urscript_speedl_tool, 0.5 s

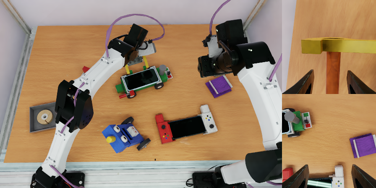R 238 621 374, -7 91 41, 99 0 17, 52. L -28 760 539, 6 80 60, 29 56 -78, 41. Camera 863, 1 92 40, 100 -1 0

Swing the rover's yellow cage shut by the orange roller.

speedl(in_tool([0.000, 0.000, 0.000, 0.00, 0.00, 0.00]), a=5) # right
rq_move(113) # right
speedl(in_tool([0.000, -0.001, 0.022, 0.00, 0.00, 0.00]), a=5) # left
rq_move(145) # left
